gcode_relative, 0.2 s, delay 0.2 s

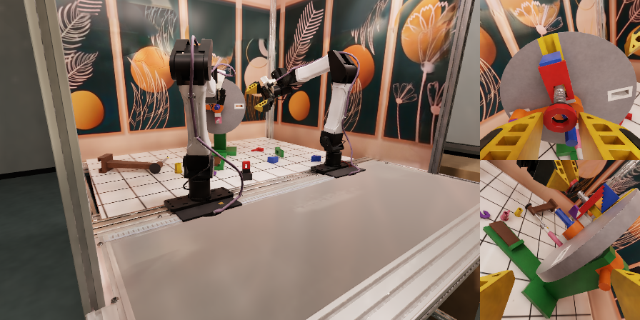R 344 -136 278, 29 91 -28, 77 -4 64, 92. L 354 55 303, 82 -57 -1, -55 -80 -24, 31. Camera -667 608 328, 80 -54 -26, -55 -83 0

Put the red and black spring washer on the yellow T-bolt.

T1 G91 G1 X0.0 Y0.0 Z0.0 A0.0 B0.0 C0.0 S93.0
T2 G91 G1 X0.3 Y-0.6 Z0.0 A0.0 B0.0 C0.0 S20.8
